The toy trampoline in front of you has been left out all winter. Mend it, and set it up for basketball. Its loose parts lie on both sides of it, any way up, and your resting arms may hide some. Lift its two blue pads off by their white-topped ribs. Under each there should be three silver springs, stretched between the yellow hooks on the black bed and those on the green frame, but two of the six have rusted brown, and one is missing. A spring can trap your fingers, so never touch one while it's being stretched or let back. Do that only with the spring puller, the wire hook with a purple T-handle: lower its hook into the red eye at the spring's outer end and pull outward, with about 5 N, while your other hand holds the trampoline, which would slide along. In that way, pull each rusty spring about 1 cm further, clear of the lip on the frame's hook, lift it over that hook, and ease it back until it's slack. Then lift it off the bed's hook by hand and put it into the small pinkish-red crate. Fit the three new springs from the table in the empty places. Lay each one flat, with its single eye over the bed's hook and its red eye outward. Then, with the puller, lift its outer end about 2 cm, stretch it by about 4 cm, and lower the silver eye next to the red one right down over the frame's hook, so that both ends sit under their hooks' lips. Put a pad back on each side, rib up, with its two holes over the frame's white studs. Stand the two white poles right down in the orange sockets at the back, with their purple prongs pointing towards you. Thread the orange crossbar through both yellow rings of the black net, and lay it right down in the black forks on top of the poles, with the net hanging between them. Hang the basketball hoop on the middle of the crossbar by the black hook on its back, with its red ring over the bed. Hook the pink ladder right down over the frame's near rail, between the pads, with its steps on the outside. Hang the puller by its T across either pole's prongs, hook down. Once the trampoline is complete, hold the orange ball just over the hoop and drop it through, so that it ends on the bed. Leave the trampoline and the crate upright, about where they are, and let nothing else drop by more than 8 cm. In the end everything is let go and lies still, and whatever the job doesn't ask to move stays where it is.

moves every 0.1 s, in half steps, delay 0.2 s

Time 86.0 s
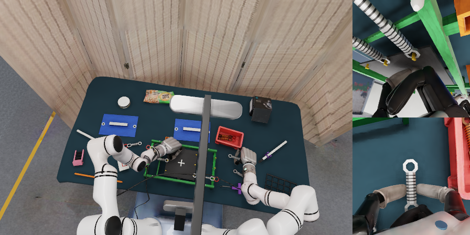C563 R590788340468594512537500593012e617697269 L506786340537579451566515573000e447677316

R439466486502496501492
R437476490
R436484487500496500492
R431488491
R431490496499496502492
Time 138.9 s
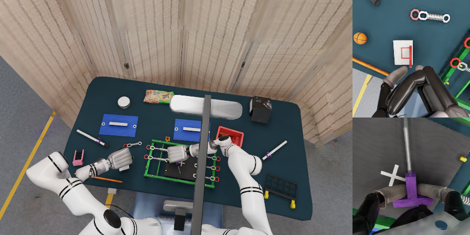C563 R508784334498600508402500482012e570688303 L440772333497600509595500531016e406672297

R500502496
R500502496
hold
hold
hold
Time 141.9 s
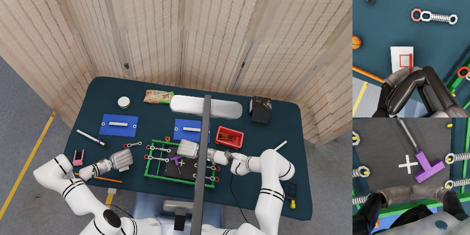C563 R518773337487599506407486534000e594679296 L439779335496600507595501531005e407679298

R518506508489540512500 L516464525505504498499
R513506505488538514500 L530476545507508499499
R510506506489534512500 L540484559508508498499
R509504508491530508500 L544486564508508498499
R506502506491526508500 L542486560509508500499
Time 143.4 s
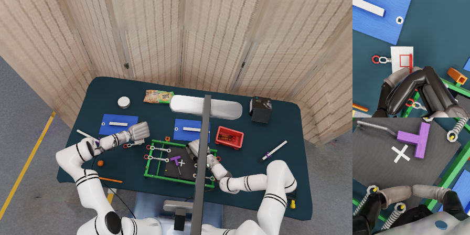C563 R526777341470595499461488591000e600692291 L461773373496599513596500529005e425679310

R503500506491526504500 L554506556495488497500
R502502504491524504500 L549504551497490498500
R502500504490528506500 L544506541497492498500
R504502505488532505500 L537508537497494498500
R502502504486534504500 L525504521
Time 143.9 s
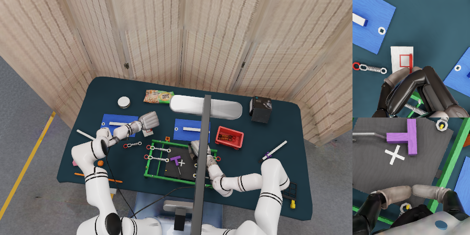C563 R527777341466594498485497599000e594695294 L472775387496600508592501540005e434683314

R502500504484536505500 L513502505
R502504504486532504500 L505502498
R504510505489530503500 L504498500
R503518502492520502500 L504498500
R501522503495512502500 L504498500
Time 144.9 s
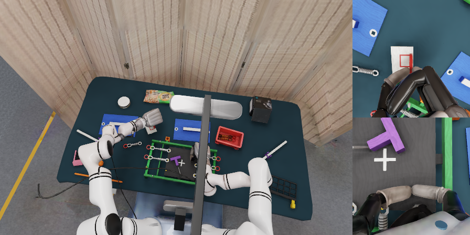C563 R528783340462592496517511598000e585701296 L475775389496600507591500540005e437685314

R503506495
R503508490
R503508490
R503508495
hold
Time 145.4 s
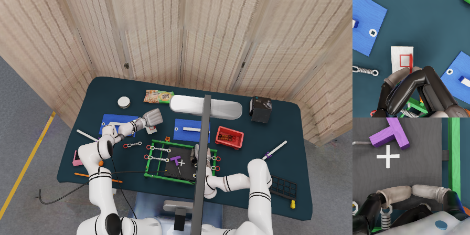C563 R529785338462592496516511598000e585703295 L475775389497600507591500540005e437685314

hold
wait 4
R501500498 L500510500503498499500
R502502497 L500520500
R501504494 L499530497
R499506493 L498528499499496497500
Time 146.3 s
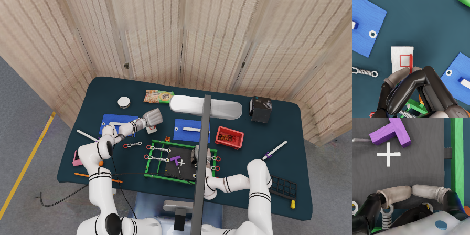C563 R529785338462592497517510598000e585703294 L475777389497600509591499541005e437686314

R499504493 L499524497
R501504494 L499518497
R501504494 L500506500500500500514
R500504496 L499502497500500500510
R500504496 L500498496500500500517
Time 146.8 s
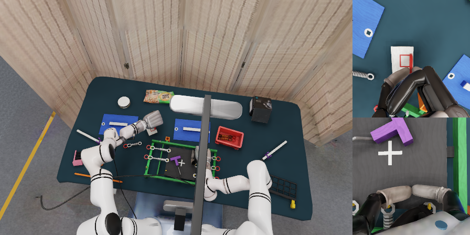C563 R529786337462592497517510598000e585704294 L475781389498600509591498542005e437691313

R500504496 L500492496500500500514
R500504496 L499482497500500500509
R500504496 L502474497
R500504496 L502466497
R500504496 L503460495
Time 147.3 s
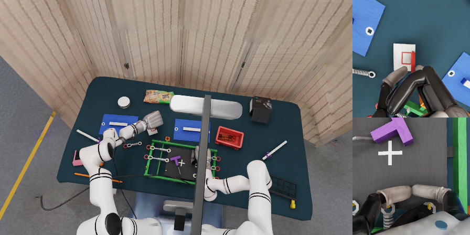C563 R529786337462592497517510598000e585704294 L475778388497600509591499541016e436687314

R500504496 L500462496
R500504496 L499468497
R500504496 L491486495496490495509
R500504496 L487500490494484490509
R500504496 L478508483490476485507
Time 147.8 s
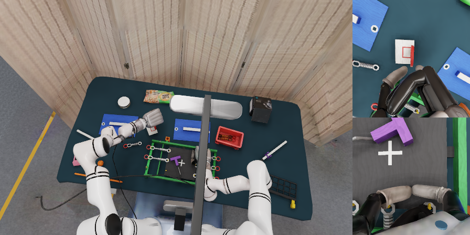C563 R529786337462592497517510598000e585704294 L476770386499600509590497543019e434678314

R500504496 L472510480488470481500
R500504496 L470510481488468480500
R500504496 L469512478488468480500
R500504496 L469512478487466479500
R500504496 L471512479488466477500
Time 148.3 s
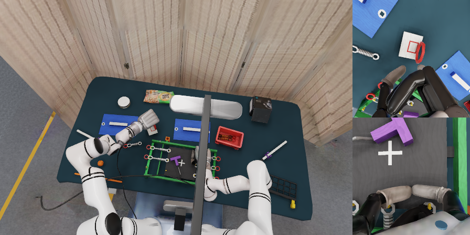C563 R529786337462592497517510598000e585704294 L469772381515599501574488566023e428678312

R500504496 L471512479489468478500
R500504496 L471514479488468480500
R500504496 L471516479488468480500
R500504496 L471518479488468480500
R500504496 L470522476487468479500
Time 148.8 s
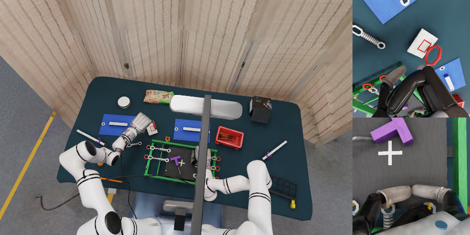C563 R529786337462592498517510598000e585704294 L463775376534594499550484585023e422681309

R500504496 L473524475487468479500
R500504496 L473524475487468479500
R500504496 L475526475487468479500
R500504496 L474526476488468480500
R500504496 L474528476489468478500
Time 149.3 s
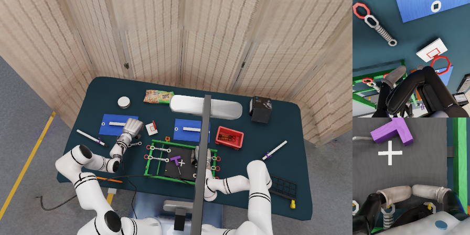C563 R529786337462592498517510598000e585704294 L456779371549587501524486596023e418684306

R500504496 L473530475489468478500
R500504496 L475530475488470481500
R500504496 L485520482491482488500
R500504496 L489516487494486490500
R500504496 L487516486494484490500
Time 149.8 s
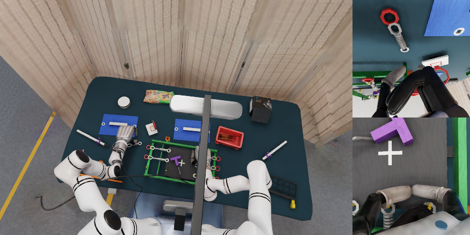C563 R529786337462592498517510598000e585704294 L450785366562578507498492600023e415689304

R500504496 L487518486493484489500
R500504496 L491514488494488490500
R500504496 L493512492497492494500
R500504496 L493512492496492495500
R500504496 L492512493497490494500
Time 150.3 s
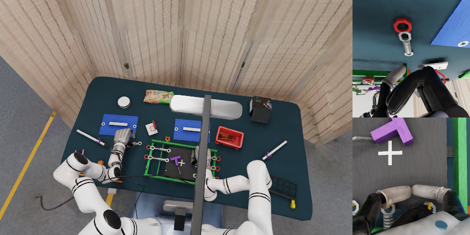C563 R529786337462592498517510598000e585704294 L448787364567574511487497599023e414691302

R500504496 L492512491495490493500
R500504496 L492512491496490495500
R500504496 L497508494498494496500
R500504496 L500506496
R500504496 L500504496
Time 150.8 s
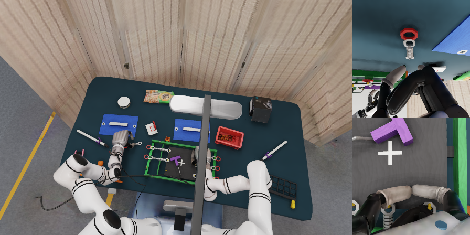C563 R529786337462592498517510598000e585704294 L446789363569571515479500598023e414693301

R500504496 L501504498
R500504496
R500504496
R500504496
R500504496
R500504496
R500504496 L501510498
R500504496 L503518499
R500504496 L505528498499498502500
R500504496 L507532499
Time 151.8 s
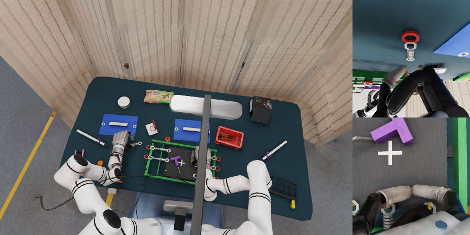C563 R529786337462592498517510598000e585704294 L447792363569571515479500598023e415696301

R500504496 L507530499
R500504496 L506526501
R500504496 L503518499
R500504496 L502514497
R500504496 L501508498500500500491
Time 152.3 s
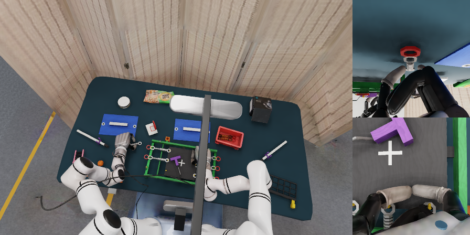C563 R529786337462592498517510598000e585704294 L448798363569571515478500598023e417700301

R500504496 L501508498500500500491
R500504496 L500504500500500500479
R500504496 L501502498500500500482
R500504496 L499502497500500500492
R500504496 L499502497500500500493
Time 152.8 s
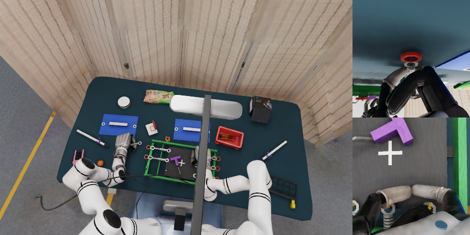C563 R529786337462592498517510598000e585704294 L448799363569571516478500597012e417702300

R500504496 L500500500500500500493
R500504496 L500500500
R500504496
R500504496
R500504496
R500504496 L500484500
R500504496 L500466500
R500504496 L497452505
R500504496 L496448507
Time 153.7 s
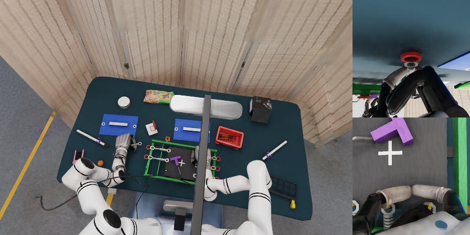C563 R529786337462592498517510598000e585704294 L448796362569571515478501597012e416699301

R500504496 L499468506
R500504496 L499486506
R500504496 L501496503
R500504496 L500496504
R500504496 L500496504
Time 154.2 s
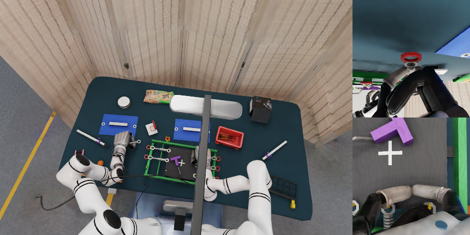C563 R529786337462592498517510598000e585704294 L448791363569571516478500597012e415694302

R500504496 L500496504
R500504496 L500496504
R500504496
R500504496
R500504496
R500504496
R500504496 L516478495504506498493
R500504496 L531456490507514495493
R500504496 L550440476513520493493
R500504496 L559436460514522492493
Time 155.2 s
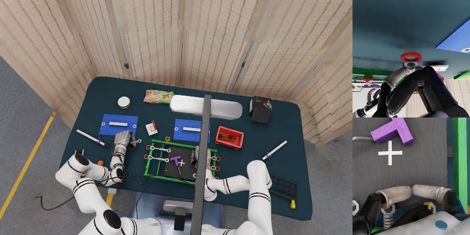C563 R529786337462592498517510598000e585704294 L452786362571569514482498598012e414693302

R500504496 L557456447510520494493
R500504496 L545476445505516498493
R500504496 L542486441504514498493
R500504496 L531492462501508498493
R500504496 L527500460500506500493
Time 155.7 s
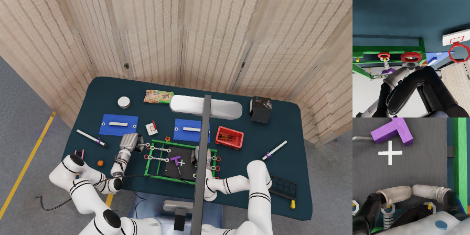C563 R529786337462592498517510598000e585704294 L465775351575565508499489599012e412691300

R500504496 L534504448499510502493
R500504496 L546506434497512501493
R500504496 L529504457497506501493
R500504496 L534504457495506502493
R500504496 L538506448494508506493
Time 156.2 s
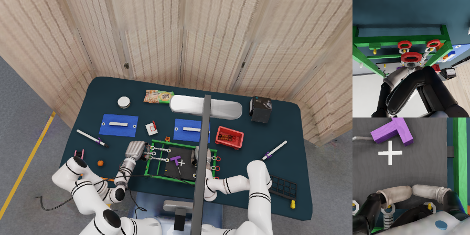C563 R529786337462592498517510598000e585704294 L473775339574567502507490599012e413696300

R500504496 L549506438492510502493
R500504496 L534504457495508502493
R500504496 L526508466494506503493
R500504496 L527510469494506503493
R500504496 L529510468494506503493
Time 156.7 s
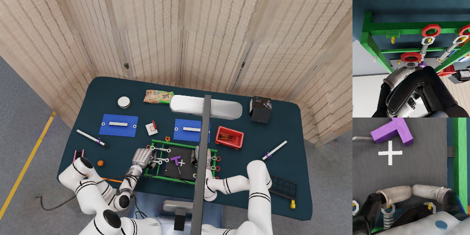C563 R529786337462592498517510598000e585704294 L480777329571570495513494599012e417700301

R500504496 L523508476496504502493
R500504496 L519506479496502500493
R500504496 L513504485
R500504496 L510506490497502501493
R500504496 L508510493
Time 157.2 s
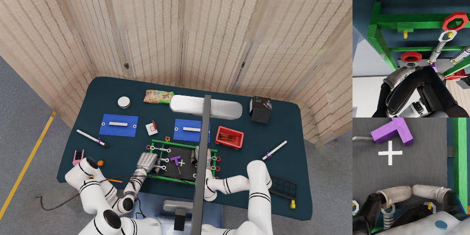C563 R529786337462592498517510598000e585704294 L485778324569571490517498599012e420703302

R500504496 L508512493
R500504496 L508512491
R500504496 L508512491497502501493
R500504496 L504510493
R500504496 L502506497
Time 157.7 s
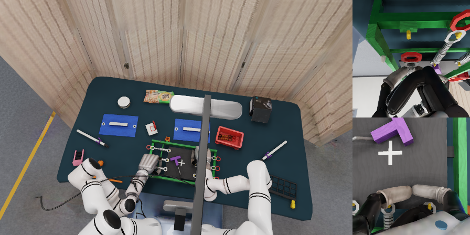C563 R529786337462592498517510598000e585704294 L487781323569572488518499598012e422705301

R500504496 L502502497
R500504496 L502502497
R500504496 L502502497
R500504496 L502502497
R500504496
R500504496
R500504496
R500504496
R500504496 L500504500499500497493
R500504496 L498508499500500496493
R500504496 L497510501
R500504496 L498510499
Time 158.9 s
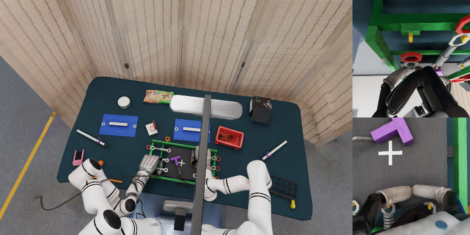C563 R529786337462592498517510598000e585704294 L487782322570571488518500598012e422706301

R500504496 L501510498
R500504496 L500514500
R500504496 L500508500
R500504496 L500506500
R500504496 L500508500
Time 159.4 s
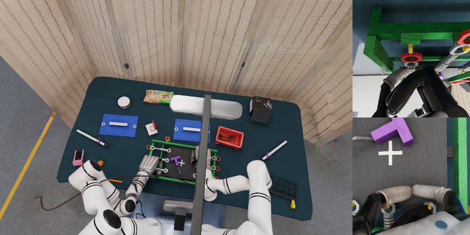C563 R529786337462592498517510598000e585704294 L487785322570571488518499598012e422707300

R500504496 L496506500
R500504496 L493502501
R500504496 L490500501
R500504496 L486500504
R500504496 L491500504
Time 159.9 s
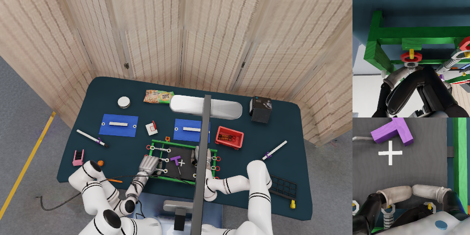C563 R529786337462592498517510598000e585704294 L486786322570570487518499598012e421707300

R500504496 L492500502
R500504496 L492502502
R500504496 L492502502
R500504496 L492502502
R500504496 L492502502
R500504496 L492502502
R502504497 L492502502
R502504497 L495502502
R502504497 L497502501
R502504497 L496500502500498500514
R502504497 L496500502500498500509
R502504497 L495496502499498502513
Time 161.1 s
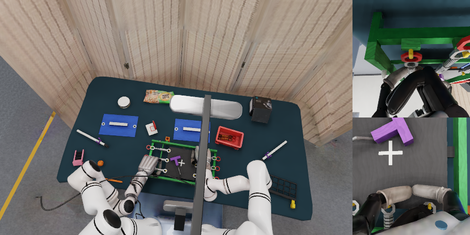C563 R529786337462592497517510598000e585704294 L486786322570570487518499598013e421707300

R502504497 L495492502500500500510
R502504497 L496478502501500498506
R502504497 L499466502
R502504497 L498460503
R502504497 L497460505
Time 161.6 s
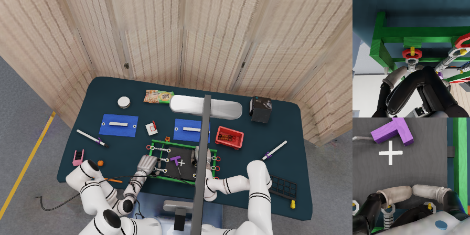C563 R529786337462592497517510598000e585704294 L485783322570570487518500598018e420704301

R502504497 L503470506502506501508
R502504497 L510478510500512500508
R502504497 L520482514500522500505
R502504497 L526480519500530500500
R502504497 L527482522503536499500
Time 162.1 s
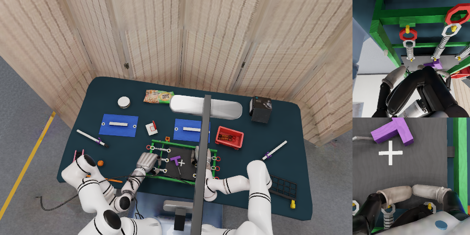C563 R529786337462592497517510598000e585704294 L486776323569570481526500597023e419695304

R502504497 L526486524502536501500
R502504497 L525492521502536501500
R502504497 L527492522503538502500
R502504497 L524498518503538502500
R502504497 L525500516503538502500
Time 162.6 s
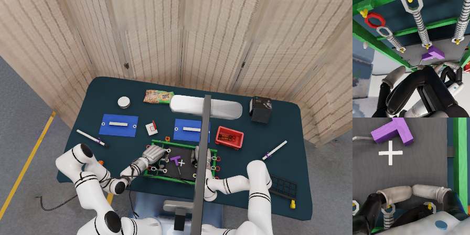C563 R529786337462592497517510598000e585704294 L493773328561569461554500584023e421681308

R502504497 L526504515502538504500
R502504497 L528502516503538502500
R502504497 L526504515503540502500
R502504497 L526506510503540502500
R502504497 L527508506505540503500
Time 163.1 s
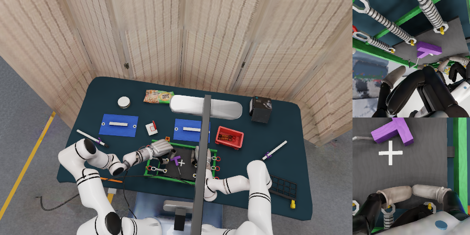C563 R529786337462592497517510598000e585704294 L500774333544569442580500560023e428676311

R502504497 L526506503505536503500
R502504497 L518502501503524502500
R502504497 L514502499502520501500
R502504497 L514504499502520501500
R502504497 L517504498502522501500
